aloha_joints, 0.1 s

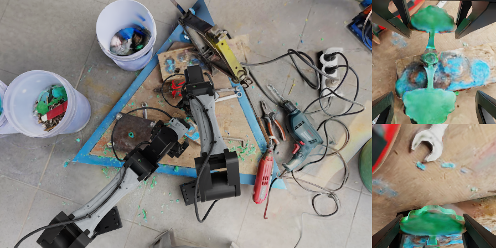R joints -8 100 67 -62 -6 53, 279 -253 55, -8 12 -99, -88 -47 1, 60. L joints -61 107 69 -16 -1 -2, 232 -179 74, 31 -51 -80, -85 -52 0, 84. Camera 176 -199 981, 8 -2 -100, -31 -95 0
[-1.056, 1.860, 1.199, -0.272, -0.023, -0.030, 0.85, -0.144, 1.746, 1.162, -1.088, -0.110, 0.925, 0.62]

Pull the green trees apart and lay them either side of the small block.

[-1.056, 1.860, 1.199, -0.272, -0.023, -0.030, 0.84, -0.143, 1.707, 1.190, -1.152, -0.110, 0.925, 0.58]
